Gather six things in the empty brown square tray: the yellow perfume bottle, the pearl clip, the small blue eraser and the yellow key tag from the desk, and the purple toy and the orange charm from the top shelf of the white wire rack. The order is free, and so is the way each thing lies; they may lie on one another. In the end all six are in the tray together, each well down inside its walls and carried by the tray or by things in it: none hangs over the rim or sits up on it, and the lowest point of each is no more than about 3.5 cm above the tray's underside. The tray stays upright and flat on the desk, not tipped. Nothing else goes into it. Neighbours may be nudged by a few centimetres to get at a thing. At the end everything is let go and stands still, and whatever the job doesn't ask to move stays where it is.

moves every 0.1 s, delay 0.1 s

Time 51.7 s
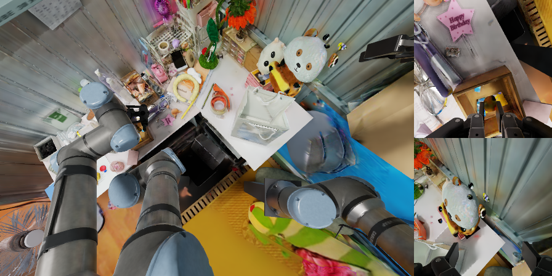C576 R598586318503588548600500492087 L411671300486599497516500401019

L499502497
hold
hold
hold
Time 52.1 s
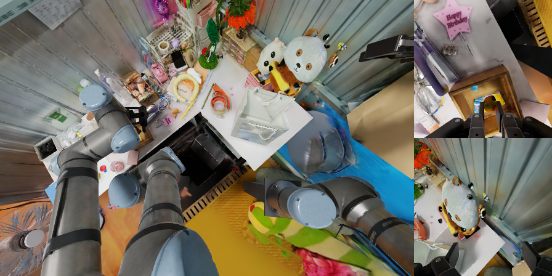C576 R598586318503588548600500492087 L410671299487599497516499401019

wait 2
L501513500
L502527500501499501490
L502537500
L502543500
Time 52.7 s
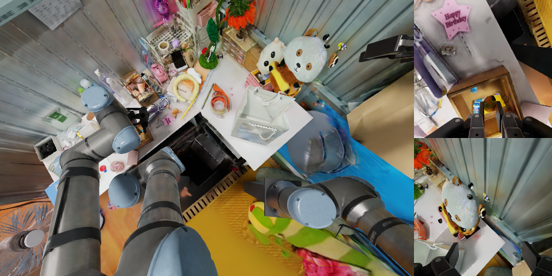C576 R598586318503588548600500492087 L410675299487599497517500401019

L501540500
L500535500
L500525499500500500514
L500516499500501500506
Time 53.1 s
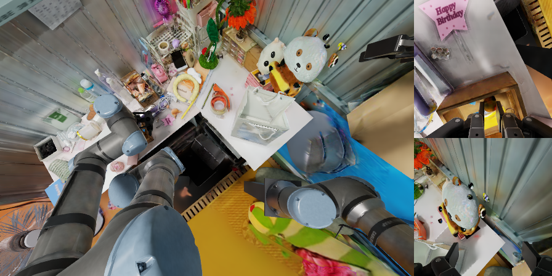C576 R598586318503588548600500492087 L411684299486599498517500401019

L500509500500501500506
L500504500500500500506
L500502500500500500506
L500501500500500500495
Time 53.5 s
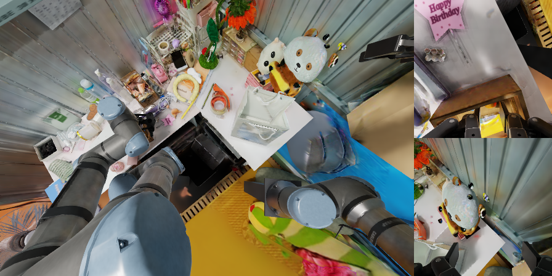C576 R598586318503588548600500492087 L411686299486599498517500401025

hold
hold
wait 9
L500486500499501500500
L499474500
